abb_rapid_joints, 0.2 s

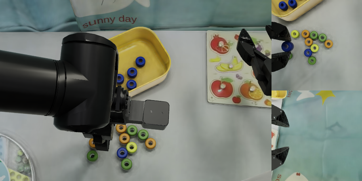R joints 5 -43 18 -131 -49 26 -37, 511 -206 226, 94 7 -34, 8 -100 0, 49. L joints -103 31 -127 -119 61 57 -17, 339 138 85, -2 0 -100, -98 18 2, 25. Camera 141 85 859, 37 -3 -93, -8 -100 0
T_ROB_R: MoveAbsJ [4.8,-43.5,17.7,-130.7,-49.5,26.1,-37.4], vmax, fine, tool0;
T_ROB_R: g_MoveTo 49.5;
T_ROB_L: MoveAbsJ [-103.1,31.4,-127.2,-119.2,60.5,57.5,-17.0], vmax, fine, tool0;
T_ROB_L: g_MoveTo 25.2;

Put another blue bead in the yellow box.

T_ROB_R: g_MoveTo 49.6;
T_ROB_L: MoveAbsJ [-104.2,31.2,-127.0,-118.9,60.3,57.3,-17.6], vmax, fine, tool0;
T_ROB_L: g_MoveTo 16.8;
